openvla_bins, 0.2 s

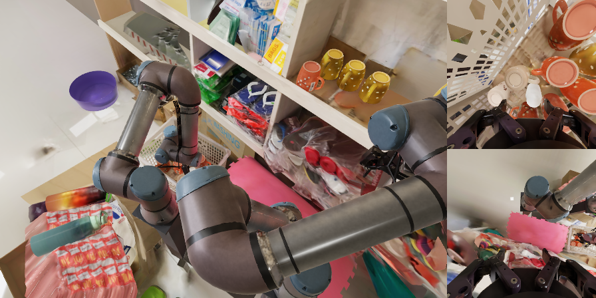R 420 86 725, -1 57 82, -88 -40 27, 88. L -194 122 1589, 24 69 69, -7 -69 72, 88. Camera 1723, 0 -57 -82

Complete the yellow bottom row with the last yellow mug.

128 128 128 128 128 128 255 125 123 131 130 113 118 254
